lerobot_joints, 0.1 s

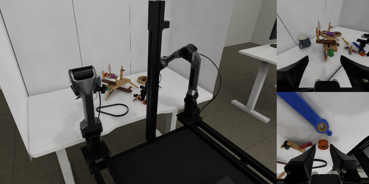R joints 33 93 -47 23 43 94, 214 -107 22, -5 30 -95, -98 -18 -1, 41. L joints -3 79 -31 76 -42 -48, 331 166 139, 65 -64 -41, -71 -71 -1, 100. Camera -711 420 705, 77 -40 -50, -46 -89 0
{"right_j1.pos": 32.6, "right_j2.pos": 93.3, "right_j3.pos": -46.8, "right_j4.pos": 23.2, "right_j5.pos": 42.6, "right_j6.pos": 94.3, "right_grip.pos": 41, "left_j1.pos": -2.7, "left_j2.pos": 78.6, "left_j3.pos": -31.5, "left_j4.pos": 75.8, "left_j5.pos": -41.6, "left_j6.pos": -48.0, "left_grip.pos": 100}

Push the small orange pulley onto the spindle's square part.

{"right_j1.pos": 32.4, "right_j2.pos": 94.5, "right_j3.pos": -46.9, "right_j4.pos": 23.6, "right_j5.pos": 42.7, "right_j6.pos": 93.5, "right_grip.pos": 42, "left_j1.pos": -2.7, "left_j2.pos": 78.6, "left_j3.pos": -31.5, "left_j4.pos": 75.8, "left_j5.pos": -41.6, "left_j6.pos": -48.0, "left_grip.pos": 100}
